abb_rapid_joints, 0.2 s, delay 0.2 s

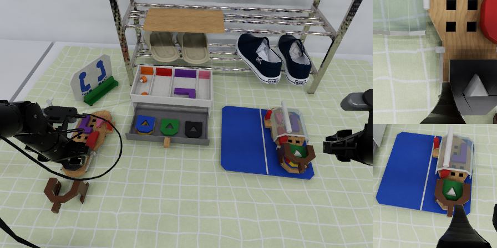R joints 4 54 -42 1 39 -1, 270 -278 204, 65 6 -76, 9 -100 0, 31. L joints 3 89 -44 -4 36 10, 292 314 43, 22 -2 -98, -4 -100 1, 51. Camera -20 18 579, 64 1 -77, 5 -100 2
T_ROB_R: MoveAbsJ [4.1,54.4,-41.5,1.3,39.2,-0.9], vmax, fine, tool0;
T_ROB_R: g_MoveTo 30.7;
T_ROB_L: MoveAbsJ [3.1,89.1,-44.0,-4.1,35.8,9.5], vmax, fine, tool0;
T_ROB_L: g_MoveTo 51.4;

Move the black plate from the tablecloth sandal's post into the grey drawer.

T_ROB_R: g_MoveTo 31.5;
T_ROB_L: MoveAbsJ [3.2,86.2,-46.7,-3.4,41.0,8.7], vmax, fine, tool0;
T_ROB_L: g_MoveTo 10.8;
